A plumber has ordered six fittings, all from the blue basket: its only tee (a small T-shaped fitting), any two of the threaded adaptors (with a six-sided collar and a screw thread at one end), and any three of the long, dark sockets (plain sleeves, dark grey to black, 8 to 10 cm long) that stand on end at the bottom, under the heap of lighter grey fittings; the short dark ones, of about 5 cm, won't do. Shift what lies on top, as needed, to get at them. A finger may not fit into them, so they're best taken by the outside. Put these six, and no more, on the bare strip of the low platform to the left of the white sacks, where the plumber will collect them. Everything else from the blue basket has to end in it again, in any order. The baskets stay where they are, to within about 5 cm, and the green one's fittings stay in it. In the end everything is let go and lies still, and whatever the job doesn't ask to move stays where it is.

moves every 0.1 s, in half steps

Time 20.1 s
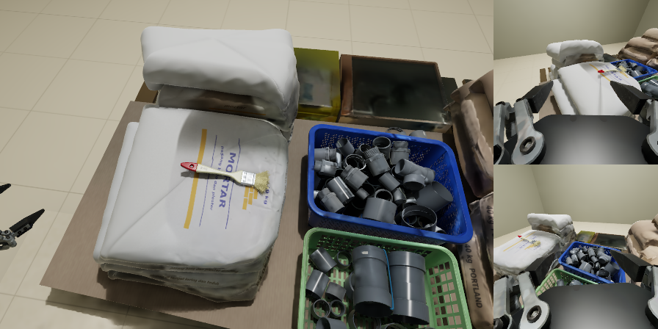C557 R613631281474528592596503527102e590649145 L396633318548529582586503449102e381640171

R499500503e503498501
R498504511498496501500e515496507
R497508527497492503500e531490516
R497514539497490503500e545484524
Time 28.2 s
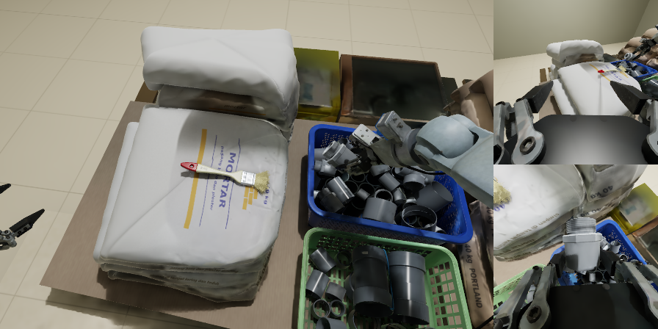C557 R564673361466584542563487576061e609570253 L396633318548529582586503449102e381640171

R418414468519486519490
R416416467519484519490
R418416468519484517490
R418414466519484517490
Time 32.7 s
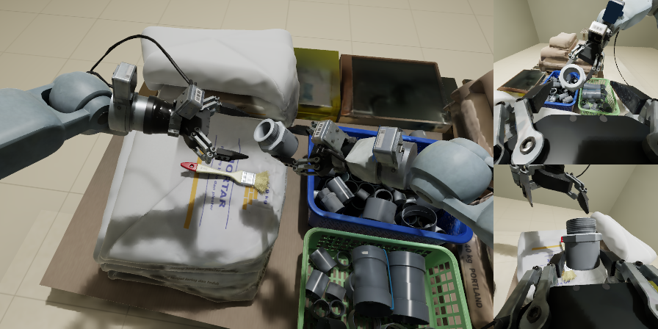C557 R516627340425544550541472587061e620572232 L506615337596530499499500400102e385564268

L499502520508496510500e535460492
L498500513504496505500e522478496
L496500508e508492497
L497500503
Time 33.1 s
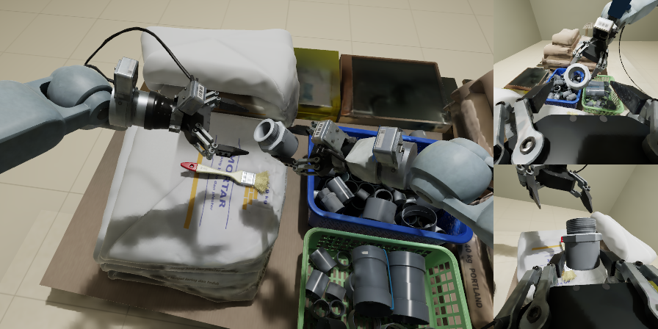C557 R516627340425544550541472587061e620572232 L506616340594534502501504400102e390559268

hold
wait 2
L525510504496504495500e524494525
L572532512493506486500e568492571
L583550511491506486500e578498580
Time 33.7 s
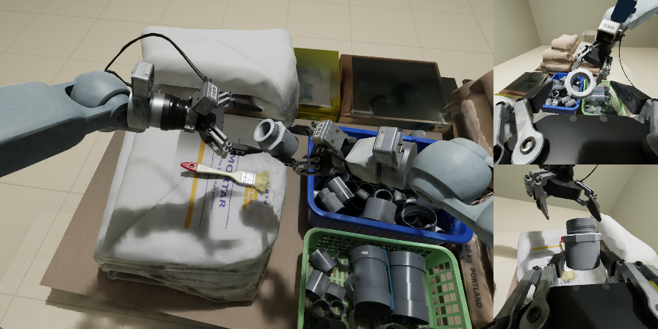C557 R516627340425544550541472587061e620572232 L515618342596527499499501400102e397558274

L543538501492504496500e542504546
L509512501
hold
hold
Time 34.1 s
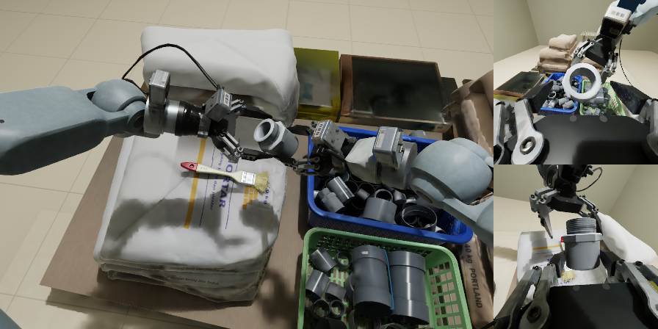C557 R516627340425544550541472587061e620572232 L518621342597526498498499400102e401558278

hold
L500498500499500498460
L501500502500500500460
L500500500500500500460
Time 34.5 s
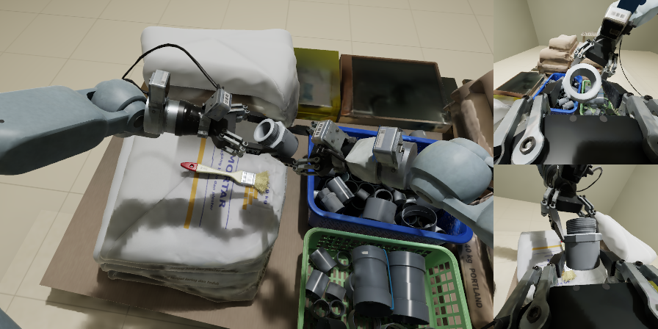C557 R516627340425544550541472587061e620572232 L518621342597526498498499400071e401558278

L500500500500500500460
L500500500500500500460
L500500500500500500460
L500500500500500500460
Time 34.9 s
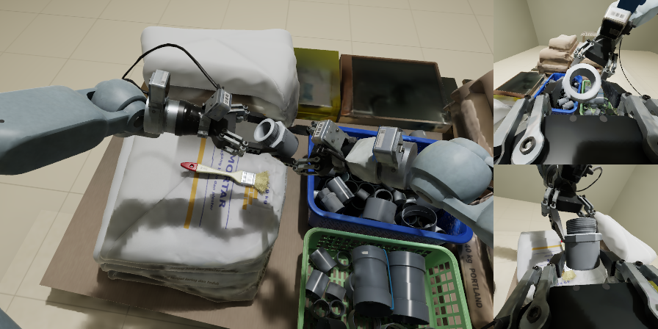C557 R516627340425544550541472587061e620572232 L518621342597526498498499400069e401558278

R500500500500500500540
R500500500500500500540
R500500500500500500537
R500502500500500500520
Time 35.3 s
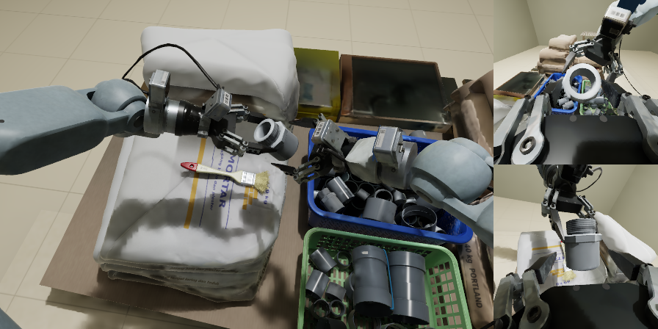C557 R516627340425544550541472587098e620572232 L518621342597526498498499400069e401558279

R500502500500500500506
hold
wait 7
L492504518498496501490e501502502
L467518563493480505490e501502502
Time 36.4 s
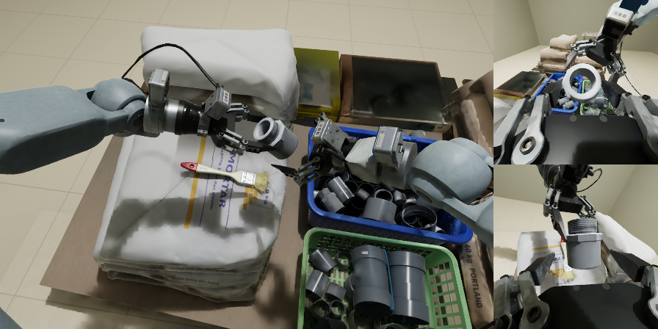C557 R516627340425544550541472587101e620572232 L518621343597526498499498400069e401558279

L428540624485458512490e500500500
L377562672479438518490e499500498
L320578697475424524490e499500498
L261590697472416527490e499498498
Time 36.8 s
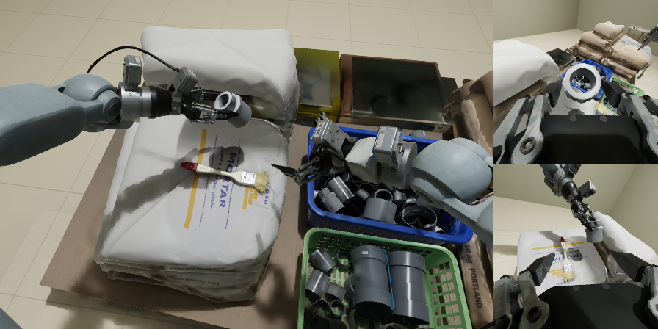C557 R516627340425544550541471587101e620572232 L488637381582543538548484414069e401558279

L209590677470410530490e499500498
L314552597483446519490e499500498
L297544567484448521490e499500498
L212558561473426527490e501498497
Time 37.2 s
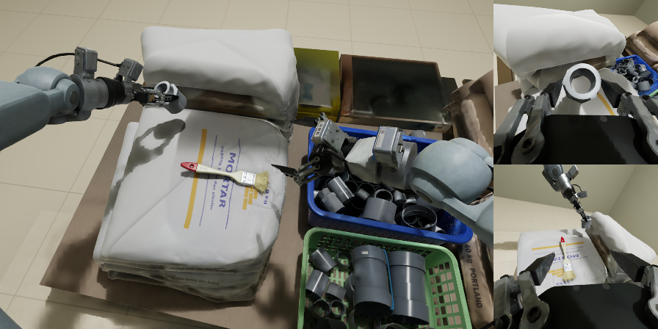C557 R516627340425544550541471587101e620572232 L439652404548563561585482451069e401558278

L280536539484448521490e497500497
L295522508483452519490e497500499
L244522486476438521490e502498499
L206516462475432526490e499500498
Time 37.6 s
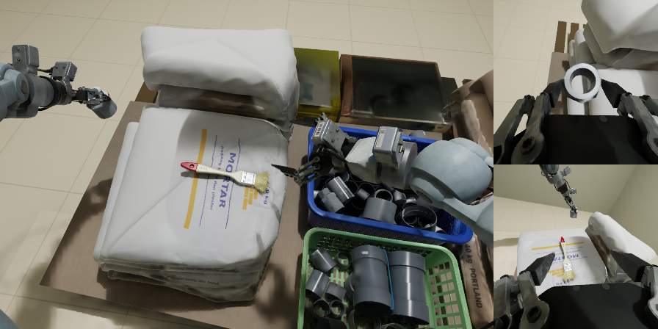C557 R516627340425544550541471587101e620572232 L387660404510579561600492494069e401558278

L266502446480446522490e499500498
L336490451485462516490e499498498
L404488469493478509490e499498498
L461490491499492504490e499498498
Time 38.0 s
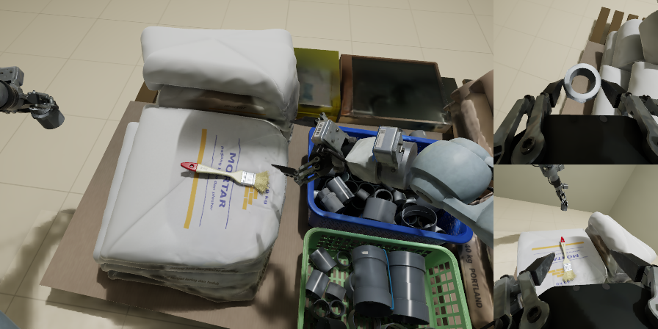C557 R516627340425544550541471587101e620572232 L357660396488584553598502519069e401558278

L490496497
L496496499
L497496499
L498496501
hold
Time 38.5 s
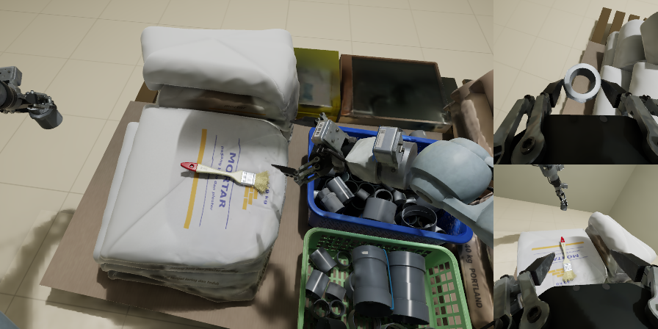C557 R516627340425544550541471587101e620572232 L356659396488584553598502519069e401558278

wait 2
R510510509498502501500e499500504
R541542536494510496500e493496515
R590586572488518491500e486492533
R640630594482526485500e480492550
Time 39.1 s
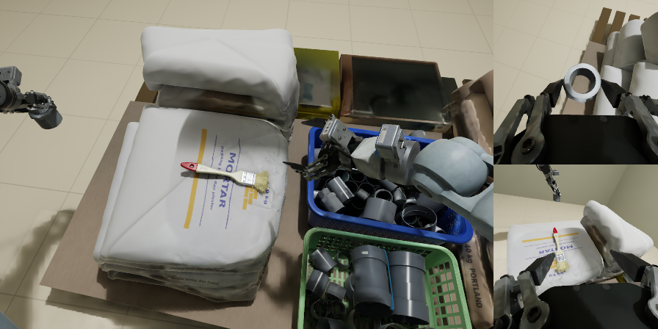C557 R527639349431549553547475585101e617571237 L356659396488584553598503519069e401558278

R689670600477534478500e474494563
R729692587477536470500e469498573
R763702564478534461500e463504581
R668620531487520475500e478504551
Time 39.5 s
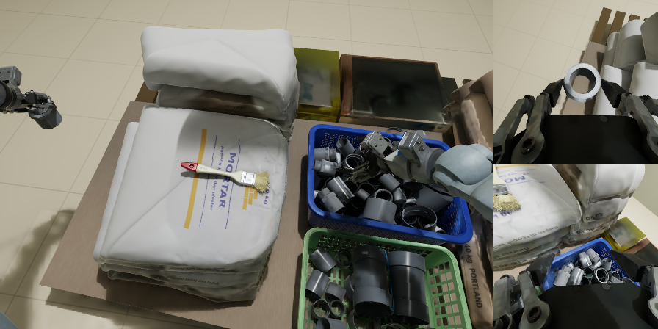C557 R570674364456569557560476576101e611571251 L356659396488584553598503519069e401558278

R679610514487518469500e476510551
R737622508484516455500e463514573
R791626493482518445500e458526583
R769584486484510444500e458530577
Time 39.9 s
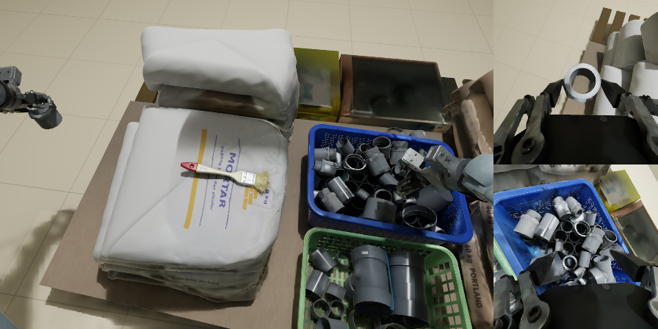C557 R615697364486585551558465574101e604574264 L356659396488584553598503519069e401558278

R727544488485504448500e461530567
R679514495488498455500e467528555
R627498499492496467500e474524539
R575494501497498480500e485514523
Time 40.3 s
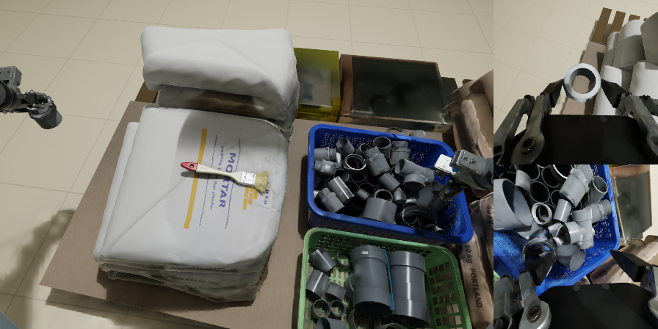C557 R646701363508589545546456577101e598579274 L356659396487584553598503519069e401558278

R530496502499500492500e493506509
R507498502
hold
hold
hold
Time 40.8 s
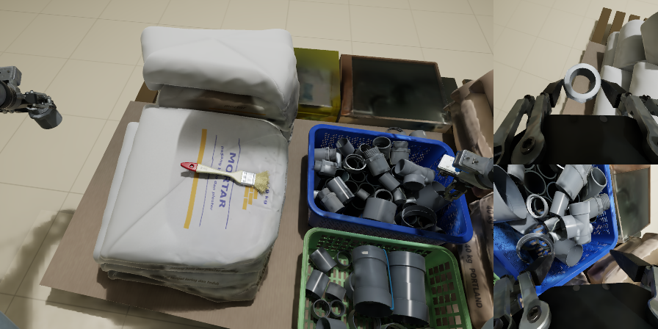C557 R650700363511589545545455577101e598580275 L356659396487584553598503519069e401558278

R503506508501496502467 L500530506
R506514511501494504467 L502560510
R512518510502494506475 L505580509
R512520509502494506492 L505580509e466544517
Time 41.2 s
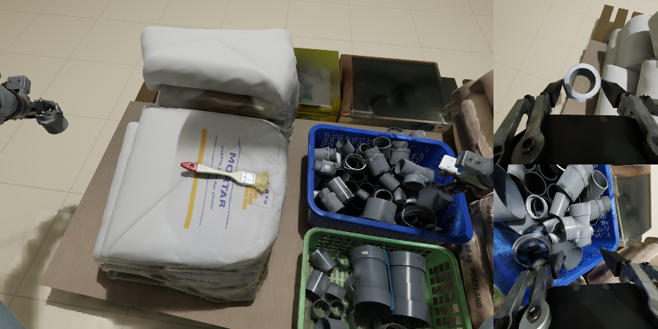C557 R650702364507589546543456579070e599584276 L356667398487583554598503519069e400561281

R513518512504494505500 L507578512e460548514
R510518511504492505500 L508574516
R512518510501494504500 L508572516
R510516509501496502500 L505576513
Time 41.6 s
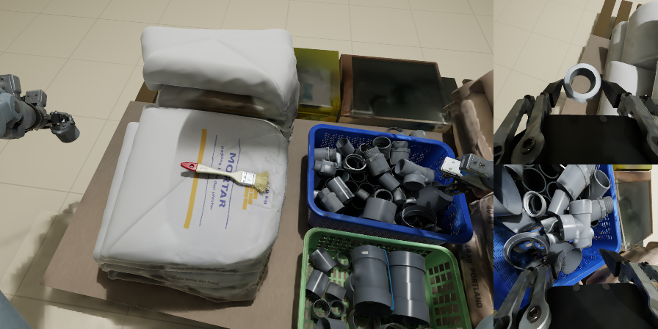C557 R652707367501588548540456580069e603592277 L357684401487584553598503519069e394571286

R507514512503496503500 L502578512e470554517
R506516511 L504576511e467558514
R509518507501498504500 L507574514
R505516509 L508572516
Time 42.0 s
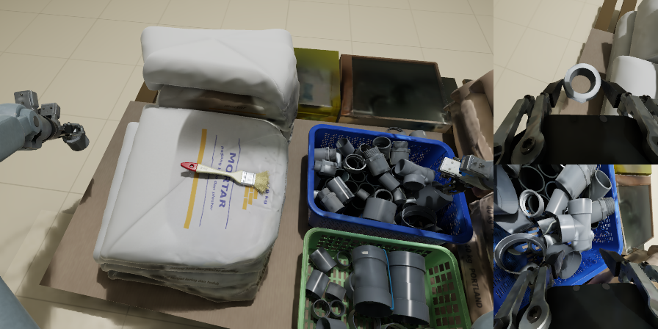C557 R653710369498587549539456581069e604598278 L357699403487584553598503519069e390582290

R510514509501498502500 L503574514
R503514509 L502576512e485562518
R505514509503498501500 L502576512e482566515
R503514508 L502574512
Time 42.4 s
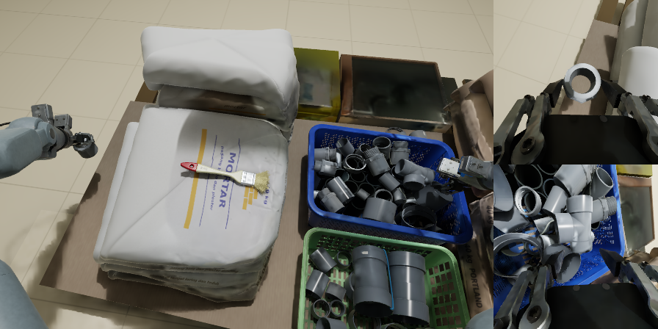C557 R653712371496587549538456581069e605603278 L358712406487584553598503519069e389592294

R505514507 L502574512
R503512508 L501570508
R503514508 L502570506e496562512
R501516508e508520497 L501572504e495566508
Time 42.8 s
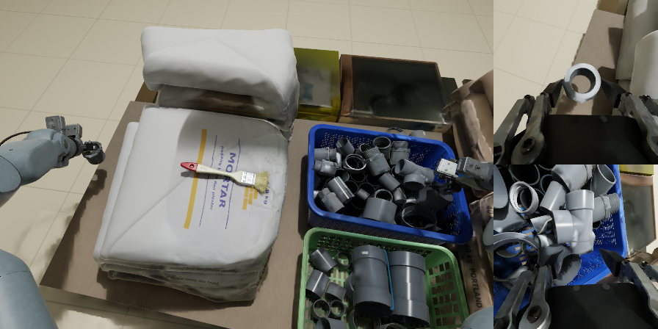C557 R654716372496587549538456581069e605607279 L358728408487584553598503518069e390605299

R500512506e507516495 L500560500
R501510508 L497562499
R503514508 L499566503
R502514506 L501560497
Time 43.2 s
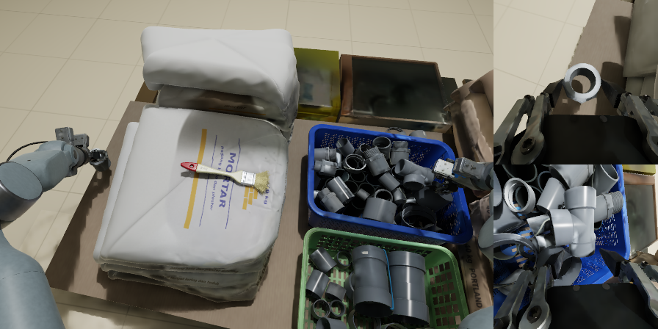C557 R653718374496587549538456581069e606611279 L358739408488584553598502519069e392615301

R500510506 L497550497e497548497
R501508508 L498540501e496546495
R500508506 L497538499
R501506504 L497532497
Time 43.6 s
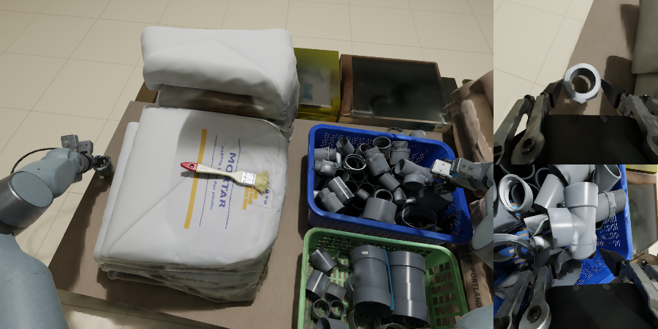C557 R653720375496587549538456581069e606614280 L358748408487584553598503519069e392624301

R499504504 L500526500
R499502504 L500520500
L499512498
R501504504 L499508498
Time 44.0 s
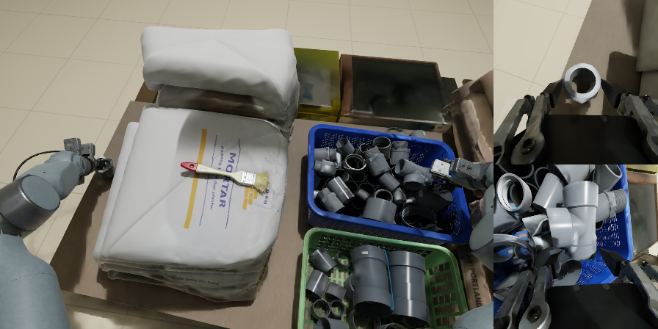C557 R653721375496587549538456581069e605615280 L358751408487584553598503519069e393628301

R500508506 L500508500
R500510506 L500512500e494516494
R500510506 L500512500e494518494
R500508506 L497510499
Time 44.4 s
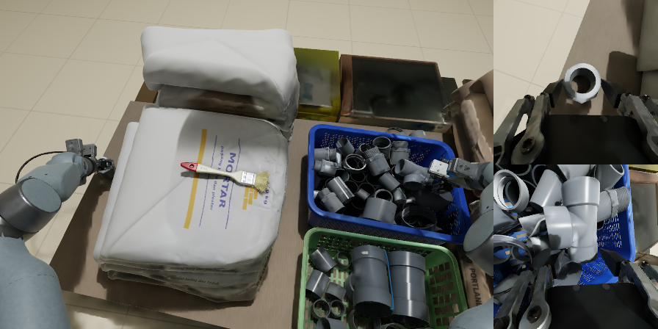C557 R653723376496587549538456581069e605619280 L358753408488584553598503519069e393630301

R499506504 L495506498
R501502502500500500460 L497504497499500498518
R501502502500500500460 L499506498499500498518
R501500502500502500460 L499506498500498500515
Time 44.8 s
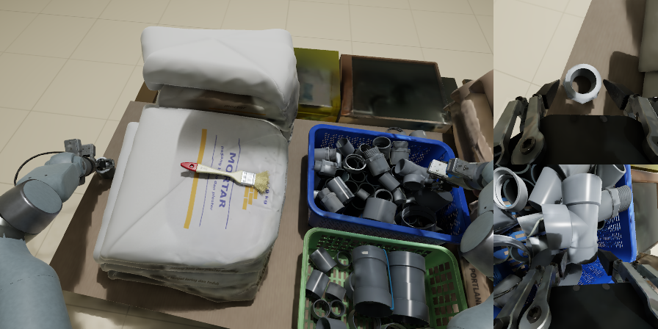C557 R653723376496587549538456581056e605620280 L357753408488584553598503519083e393631301

R499500503500502500460 L502506495498500501505
R499500503500500500460 L504506494
R499500503500500500460 L501502497
hold
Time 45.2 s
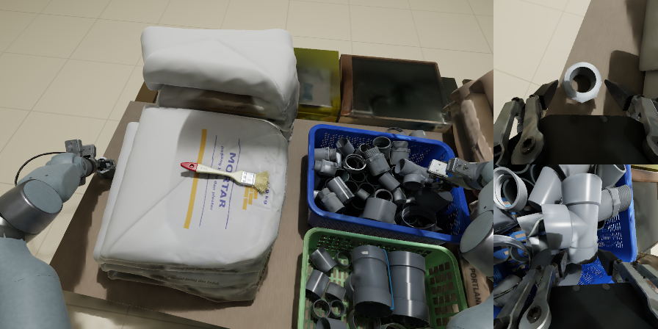C557 R653723377496587549538456581056e605620280 L358754408488584553598503519086e393631301

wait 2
R498478501 L500458500
R498456501 L500416500
R503440501 L500390506507504495500
R506440500 L505394502510512492500
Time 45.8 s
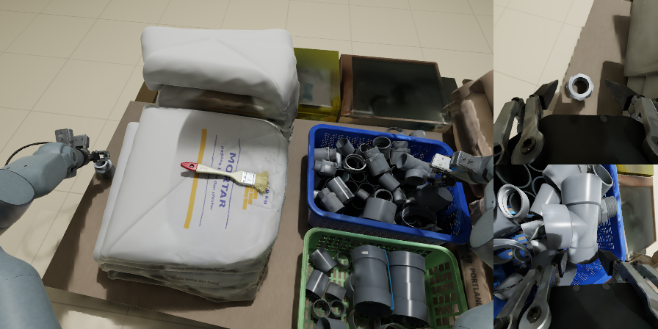C557 R652715377496587549538456581056e605612280 L358738408490583555599501515086e387617297

R502444495 L503398497512514491500
R499444492 L502396499514516493500
R495442491501500502490 L504396501514518493500
R493442492 L503394501514518491500
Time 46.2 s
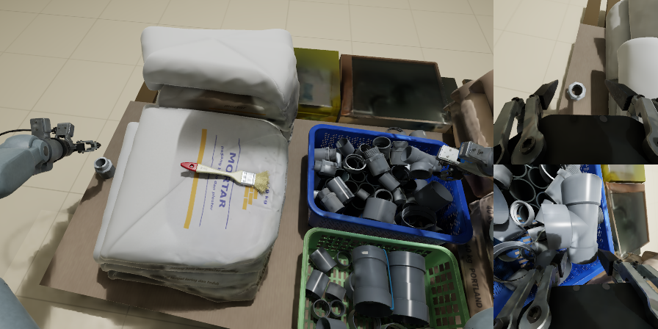C557 R651704377495587549538456581056e605602278 L359716408502578563600495502086e378604287

R476444487500498506490 L508394499514518491500
R458444483500496511490 L511394496514518493500e475454454
R444444480500494513490 L528400488516520492500e475456449
R437444478500494513490 L536402483517522494500
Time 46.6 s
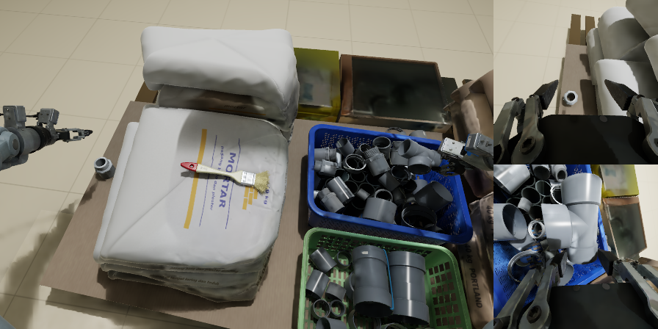C557 R641693374488586549539458582056e605590274 L364695407516570569599491486086e373596277

R441452479500496513490 L542424476514520493500
R448458480500496511490 L548440479512516493500
R453464481500496511490 L549450476511516496500
R474478488498498507490e511482477 L533468486508510497500
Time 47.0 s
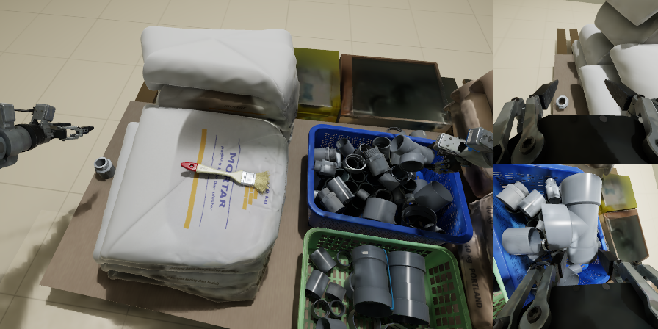C557 R630686371480585549539461584056e604581270 L373683402527564572596490474086e368592267

R474478488498498507490e511484477 L535470485505508496500
R462468488501496508490 L547466477508512497500
R453460487502496510490 L556458473511516496500
R471474489500498506490 L540472481507510495500
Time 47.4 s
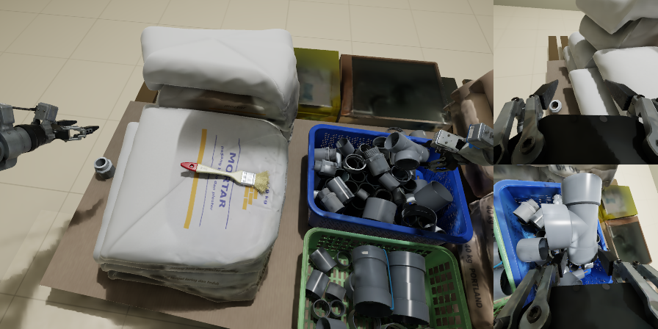C557 R623680369474584548539464584056e605577266 L382676398534559573593490465086e365591260

R471476489500498506490 L538472482505510496500
R460470485501496508490 L547464477508514497500
R454462485502496510490 L556458473511514496500
R469474490501498508490 L538474482508510497500
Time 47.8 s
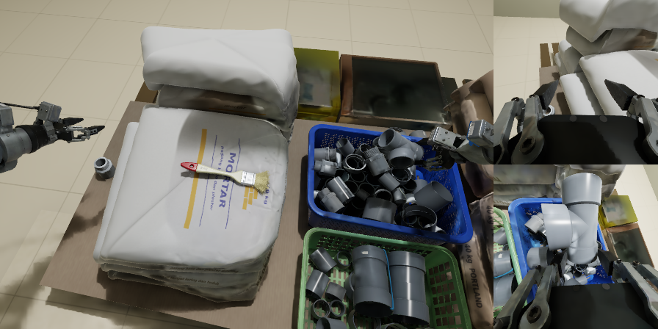C557 R615675367469582548539465585056e605572262 L391670394541555573589490457086e364590255

R469476490500496506490 L540474481506510498500e500486483
R460470485499496509490 L547466477510512498500e501482480
R452462485499494509490 L558458473510516498500
R469474492500496506490 L539476478506510498500
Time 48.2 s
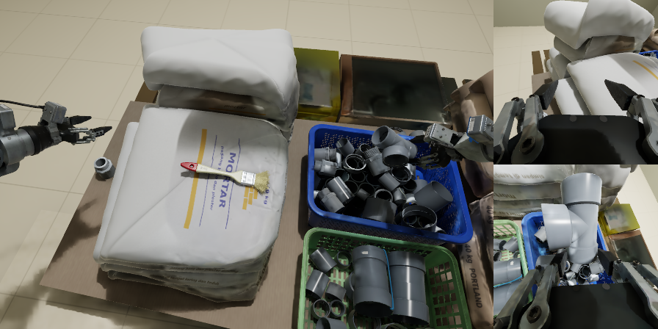C557 R608669365463581546538468587056e604569259 L400663389548550572585492448086e364587251

R469474492500496506490 L537472480506510498500
R461470486500494506490 L546466475508514499500
R453462487501492508490 L556458473510516498500
R467474491500494506490 L538472482506510500500
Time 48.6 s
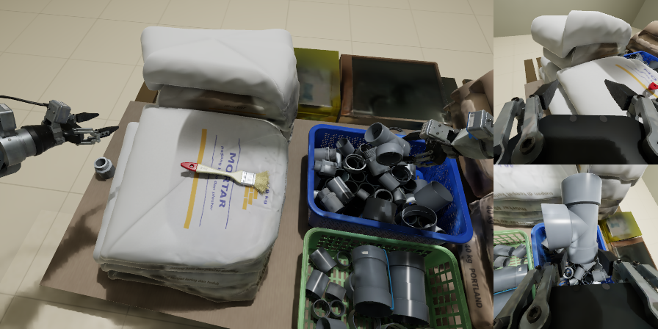C557 R600664363458579544536470588056e604566256 L410656384555546570580494441086e364584248

R469474490501494504490 L538474482506512500500
R459468485500492506490 L547466477509514501500
R450462486500492506490 L554460472511516500500
R468474493501494504490 L537472480506512500500
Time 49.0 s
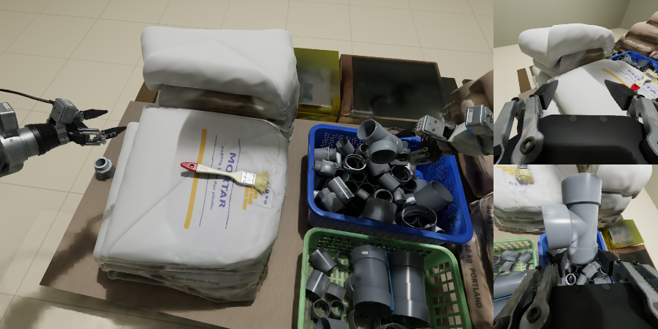C557 R592658361453577543533471590056e603564254 L419649380562542567574498433086e364582245

R467474491499494504490 L536474481506510500500
R459468485500492506490 L547466477509514501500
R450462486500490506490 L558458473509516501500
R467474491499492504490 L538472482506510500500
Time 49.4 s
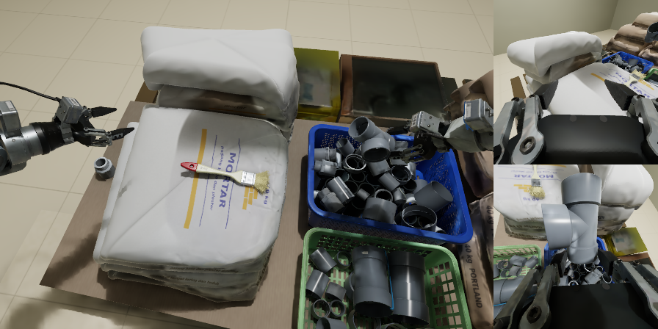C557 R585653359448576540530473591056e603562252 L427644375567539563569501427086e365580244

R468474493501494504490 L540470481507512502500
R462468488500492506490 L549464476509514501500
R450462486500490506490 L558454473511516500500
R469474492501494504490 L539470479507512502500
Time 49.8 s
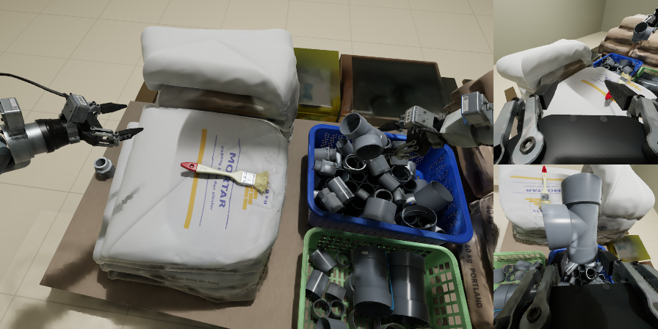C557 R577647357443573537526474593056e602560251 L437637370573536559561507421086e365578242

R467474491501494504490 L540470481507512502500
R459470487500492506490 L549462476509514501500
R450462486500490506490 L558456473511516500500
R469474490499494504490 L538470482509512501500
